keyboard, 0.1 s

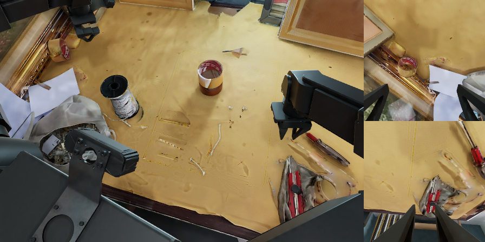R 213 652 287, -2 95 -31, 100 0 -5, 28. L -385 551 662, -35 91 22, 37 35 -86, 99. Base. Camera 759, -10 88 47, 99 11 0

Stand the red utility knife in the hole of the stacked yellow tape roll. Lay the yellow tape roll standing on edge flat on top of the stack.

R> d2 f3 s7 k1 L> a14 f3 w6 i1 e2 j2
